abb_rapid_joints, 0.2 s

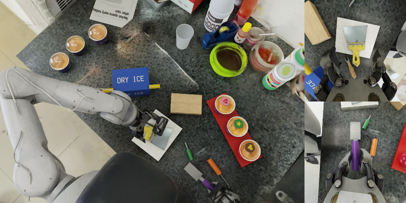R joints -23 8 0 -120 -47 -45 1, 264 -245 76, 13 73 -67, 99 -16 1, 21. L joints -3 -31 12 -125 19 -12 -46, 319 93 99, 12 -47 -87, -98 -17 -5, 99. Camera 182 -13 1174, 22 15 -97, 56 -83 0
T_ROB_R: MoveAbsJ [-22.6,8.4,0.2,-120.5,-46.9,-45.3,0.9], vmax, fine, tool0;
T_ROB_R: g_MoveTo 21.4;
T_ROB_L: MoveAbsJ [-3.2,-30.7,12.0,-125.4,18.5,-12.4,-46.3], vmax, fine, tool0;
T_ROB_L: g_MoveTo 99.4;

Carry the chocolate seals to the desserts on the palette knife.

T_ROB_R: MoveAbsJ [-24.6,7.2,-3.4,-117.5,-55.2,-44.6,-7.2], vmax, fine, tool0;
T_ROB_R: g_MoveTo 0.0;
T_ROB_L: g_MoveTo 99.8;
